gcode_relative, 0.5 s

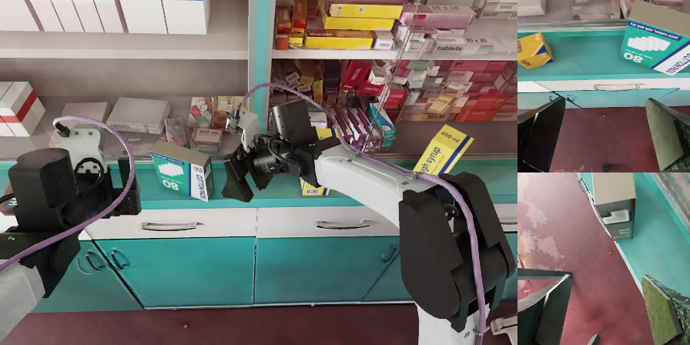R 431 40 1018, 28 80 -53, 88 -43 -18, 75. L 368 266 1079, 90 -1 -44, -1 -100 0, 86. Camera -8 14 1591, 63 -4 -78, -2 -100 3

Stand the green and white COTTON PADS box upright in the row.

T1 G91 G1 X9.7 Y10.6 Z-10.6 A-1.3 B-3.0 C3.1 S74.5
T2 G91 G1 X0.0 Y0.0 Z0.0 A0.0 B0.0 C0.0 S86.8
